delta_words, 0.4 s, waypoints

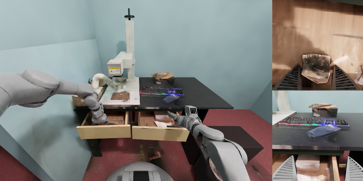R 297 501 544, 0 41 91, 100 0 0, 119. L -273 683 560, 2 99 13, 99 -4 11, 76. Base. Camera 510, 0 50 87, 100 0 0

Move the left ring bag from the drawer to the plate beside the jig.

R right 0 tipaway 0 L right 1 near 1 tipaway 0 open 2 B500500500
